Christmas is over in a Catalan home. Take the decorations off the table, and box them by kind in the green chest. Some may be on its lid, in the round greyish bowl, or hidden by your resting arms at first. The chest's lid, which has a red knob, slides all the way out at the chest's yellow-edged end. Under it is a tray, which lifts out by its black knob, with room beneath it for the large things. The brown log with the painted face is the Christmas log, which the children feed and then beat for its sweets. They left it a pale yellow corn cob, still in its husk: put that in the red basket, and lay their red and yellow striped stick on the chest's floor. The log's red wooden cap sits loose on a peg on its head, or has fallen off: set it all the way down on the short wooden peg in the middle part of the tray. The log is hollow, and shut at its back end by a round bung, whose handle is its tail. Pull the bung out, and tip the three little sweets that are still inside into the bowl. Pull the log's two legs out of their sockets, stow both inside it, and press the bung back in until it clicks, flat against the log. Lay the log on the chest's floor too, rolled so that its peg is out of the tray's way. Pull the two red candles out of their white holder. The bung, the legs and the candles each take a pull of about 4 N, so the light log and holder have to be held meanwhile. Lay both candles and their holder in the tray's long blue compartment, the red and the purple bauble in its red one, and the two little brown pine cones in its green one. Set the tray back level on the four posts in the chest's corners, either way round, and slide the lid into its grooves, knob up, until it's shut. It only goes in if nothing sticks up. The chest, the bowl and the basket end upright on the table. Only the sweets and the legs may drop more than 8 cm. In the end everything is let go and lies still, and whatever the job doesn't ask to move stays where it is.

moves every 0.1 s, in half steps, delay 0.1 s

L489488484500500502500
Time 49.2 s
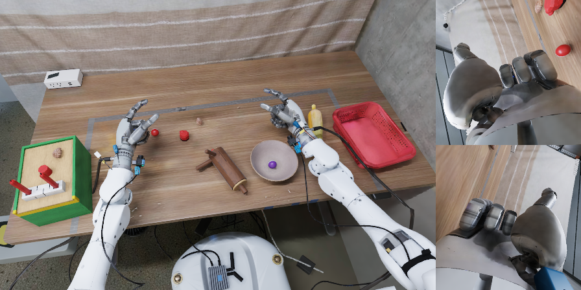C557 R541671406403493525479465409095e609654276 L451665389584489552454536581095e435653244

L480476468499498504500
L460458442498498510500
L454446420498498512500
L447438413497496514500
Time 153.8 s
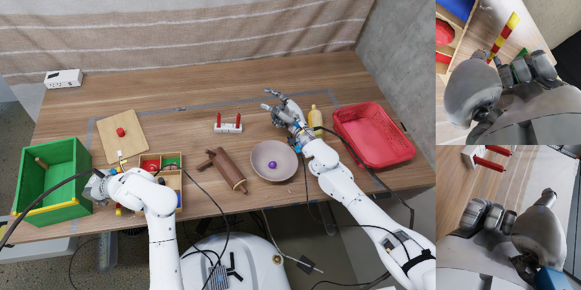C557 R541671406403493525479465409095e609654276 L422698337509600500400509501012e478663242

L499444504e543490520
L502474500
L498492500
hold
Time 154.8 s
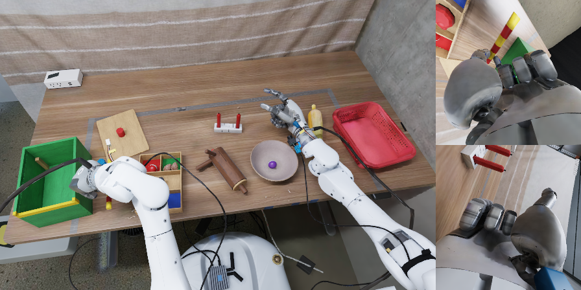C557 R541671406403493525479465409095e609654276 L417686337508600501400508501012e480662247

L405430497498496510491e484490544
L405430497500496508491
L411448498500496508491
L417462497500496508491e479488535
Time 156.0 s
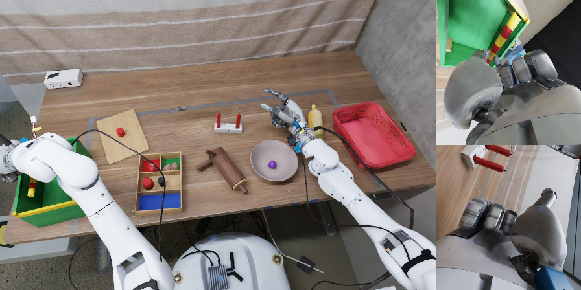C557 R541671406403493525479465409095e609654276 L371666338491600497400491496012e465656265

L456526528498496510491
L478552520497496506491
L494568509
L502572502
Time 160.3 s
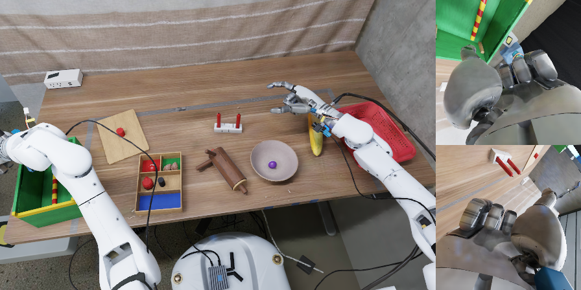C557 R547666400408538496502495400095e623641286 L364665343487599496401487493069e458653268

R526496501518480469500
R526496503516482470500
R526496503516482470500
R526496501518480471500
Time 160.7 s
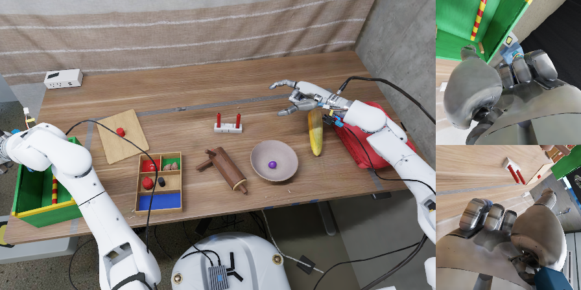C557 R552666399419558489517504401095e624634292 L364665343487599496401487493069e458653268

R526494501518480471500
R526494503516480470500
R526496503516480470500
R526496503517482473500
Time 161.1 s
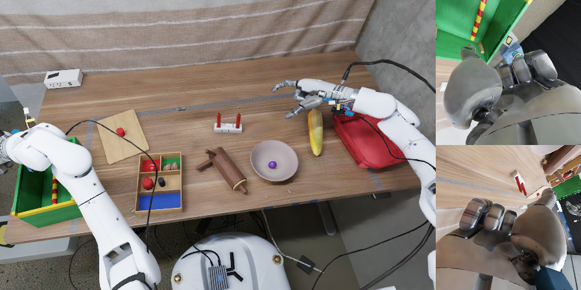C557 R557667398436575485533510406095e623628298 L364665343487599496401487493069e458653268

R528500503517482473500
R530506504516480470500
R529508507516480470500
R527506509517480473500
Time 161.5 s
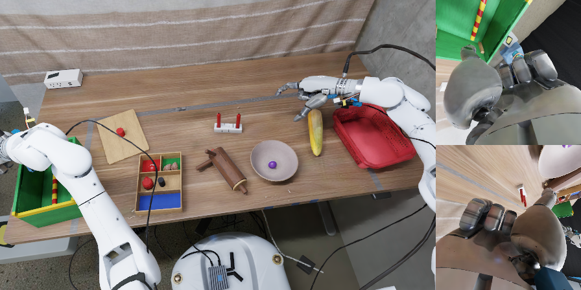C557 R563670398456589487548511413095e621622305 L364665343487599496401487493070e458653268

R527506507517480473500
R525506507515480472500
R525506507515480472500
R525504509517480473500
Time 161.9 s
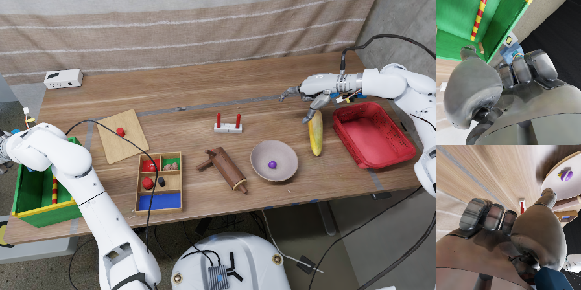C557 R569674398477597492563508423095e618615311 L364665343487599496401487493070e458653268

R525504507517480473500
R524506504515480472500
R528512505516478470500
R528514505517478473500
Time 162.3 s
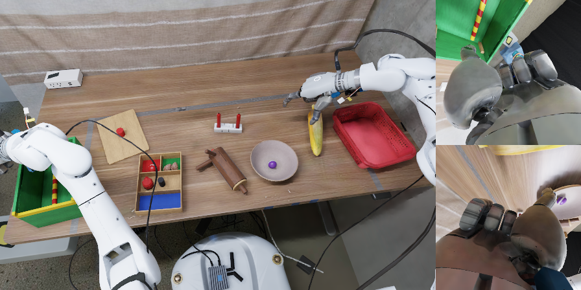C557 R576677399499600501574502433095e617610314 L364665343487599496401487493070e458653268

R529518506517478473500e515480497
R533528506516480470500e517480495
R539536507514480468500
R536532505513480472500
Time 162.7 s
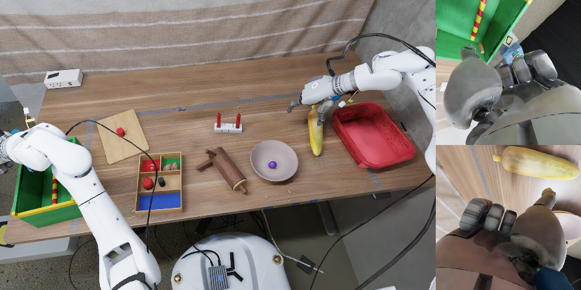C557 R583682400519597514583492444095e619607314 L364665343487599496401487493070e458653268

R518518503509486483500
R514514503508490487500
R518518503508490487500
R518520501507490487500
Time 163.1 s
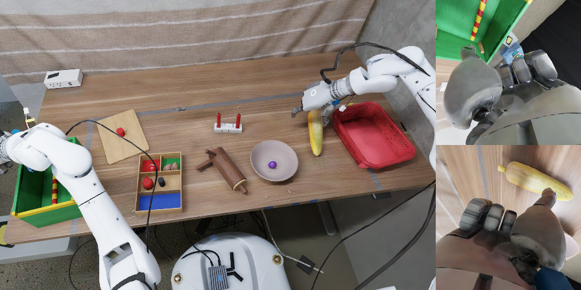C557 R587686401529593524586485452095e621606313 L364665343487599496401487493070e458653268

R512516500504492489500
R508512501504494491500e509488498
R510510502505494493500e511486496
R516510501504494491500
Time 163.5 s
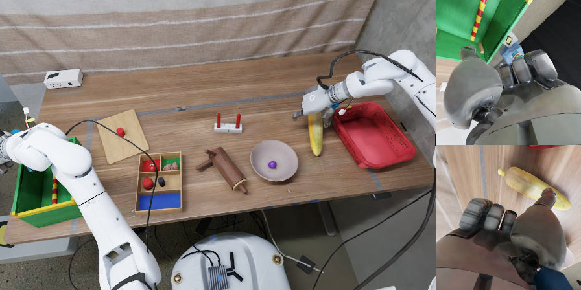C557 R589689402534589529588481456095e622606313 L364665343487599496401487493070e458653268

R514510501504494491500
R508508501503496493500
R504504501
R504504499
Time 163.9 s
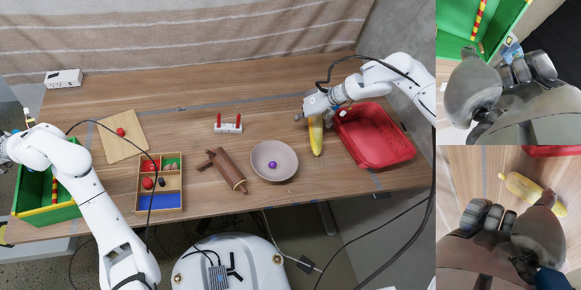C557 R591691402538587532588477458095e623605312 L364665343487599496401487493070e458653268

hold
hold
R510518502500498500485
R516534503500494500485
R520548500500494500495
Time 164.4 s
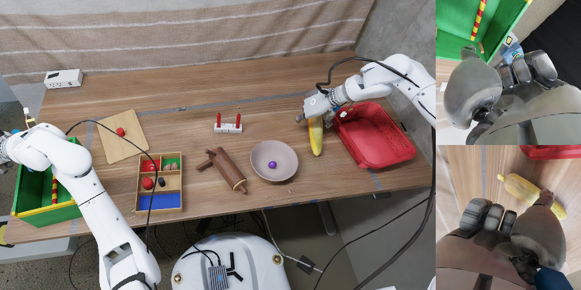C557 R593693402538586533588477459083e622606312 L364665343487599496401487493070e458653268

R520552502
R516544499
R509532494
R501514496500498500460
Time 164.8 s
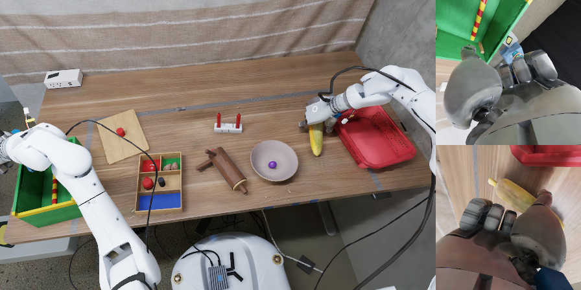C557 R597701403537586534589477461080e621608313 L364665343487599496401487493070e458653268

R500506498500498500460
R498502500500500500460
R500500502500500500460
R500500502500500500460
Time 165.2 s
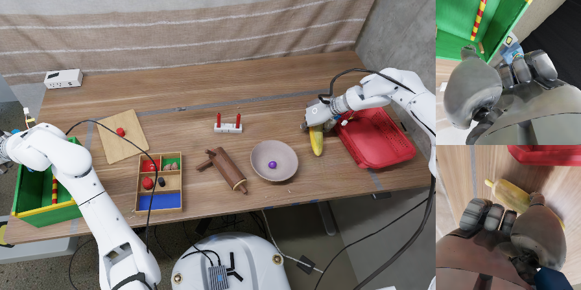C557 R597703402537586534589477462045e620608313 L364665343487599496401487493070e458653268

R498500500500500500460
R498494500
R498486500
R502460500
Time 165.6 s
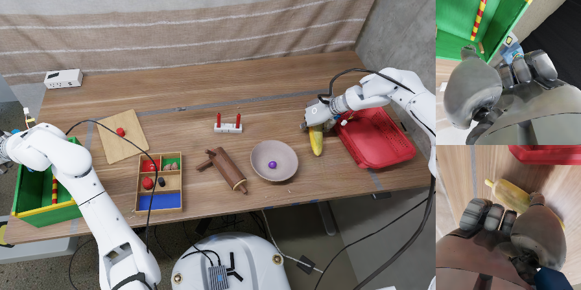C557 R597702402537586534589476462045e621608313 L364665343487599496401487493070e458653268

R502438502
R501414506
R501402506
R500416508
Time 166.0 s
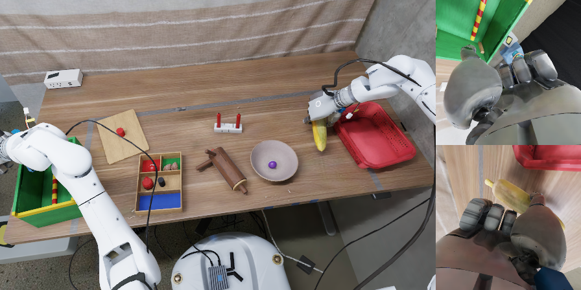C557 R597691401537587533589476462045e623604312 L364665343487599496401487493070e458653268

R500438508
R500470502e506476499
R500486502e504482499
R508496501
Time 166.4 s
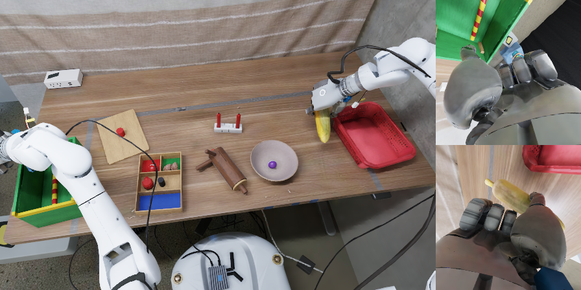C557 R596681402537587534589477462045e625599312 L364665343487599496401487493070e458653268

R504498501
hold
hold
hold
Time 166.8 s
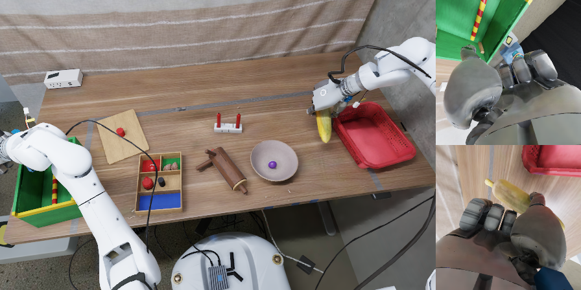C557 R597681402537586534589477462045e625598312 L364665343487599496401487493070e458653268

hold
R517490497502502500490
R532480492502506500490
R555476488504508503490
R566478484506508503490
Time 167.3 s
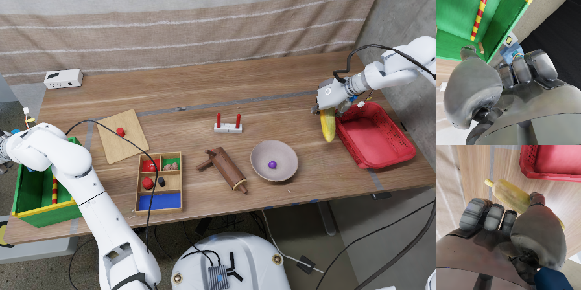C557 R601678401537586534589478459045e628597309 L364665343487599496401487493070e458653268

R570484485504508501490
R568492484504506501490
R570498487504506501490
R572500487504506501490
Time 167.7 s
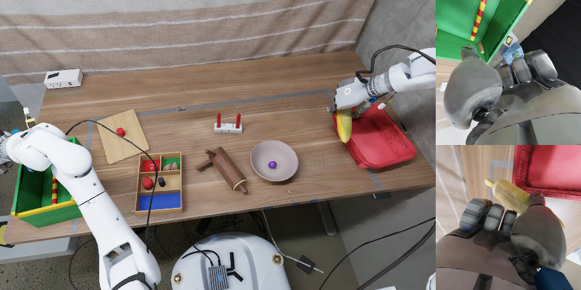C557 R614676399538586535587480455045e635595303 L364665343487599496401487493070e458653268

R572506487
R574514487502504500490
R572518487502506500490
R569526489
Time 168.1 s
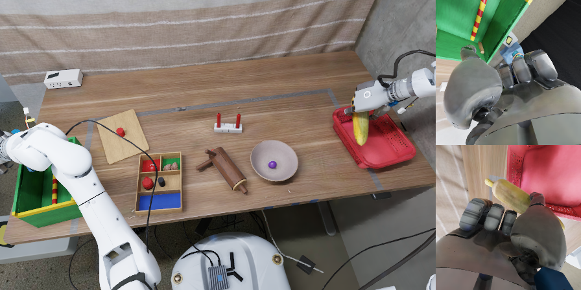C557 R628676397538585537586482452045e638594299 L364665343487599496401487493070e458653268

R571534489500504500490
R559534491
R536550494500504500490
R519568497
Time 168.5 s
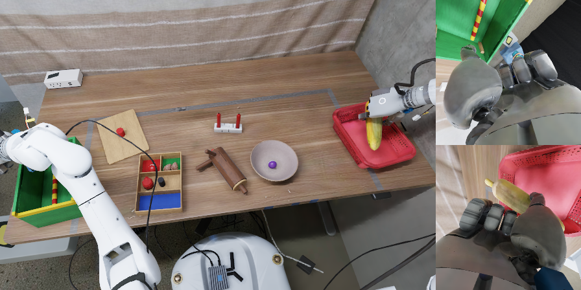C557 R641682395539584537585483450045e638596298 L364665343487599496401487493070e458653268

R510568492
R506564491
R501562496
R499550496
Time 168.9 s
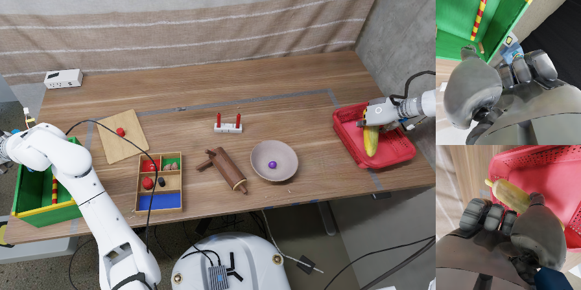C557 R643694395539584537584483449045e636600300 L364665343487599496401487493070e458653268

R499532494
R500514498500500500525
R500506498500500500525
R500504498500500500520
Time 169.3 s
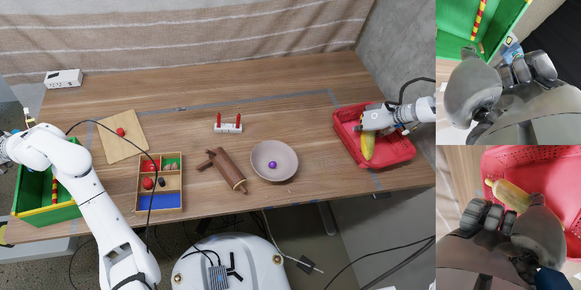C557 R643699395539584537584483449052e635603301 L364665343487599496401487493070e458653268

hold
hold
hold
hold
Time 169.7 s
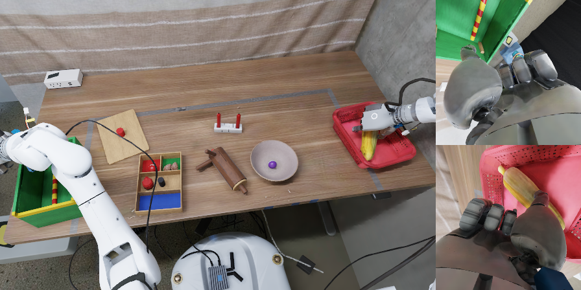C557 R643699395539584537585483449063e635603300 L364665343487599496401487493070e458653268

R498464500
R498428500
R501402506502500500507
R500398508502500500507
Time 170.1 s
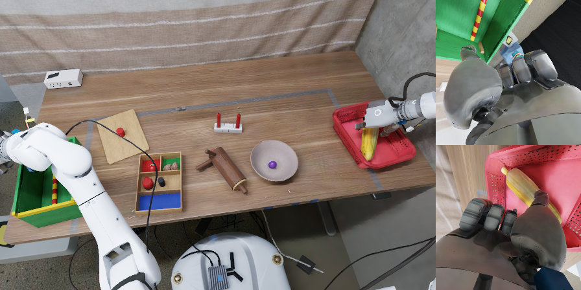C557 R643691394540585536584482450064e637599299 L364665343487599496401487493070e458653268

R500436508
R500472508
hold
hold
